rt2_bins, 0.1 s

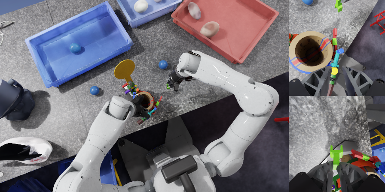R 432 -182 236, 2 32 -95, -88 45 14, 9. L 346 1 282, -3 -48 -87, -81 -50 30, 17. Camera 191 77 1257, 22 -10 -97, -41 -91 0

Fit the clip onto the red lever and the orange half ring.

0 124 133 128 131 127 143 255 128 128 128 128 128 128 197
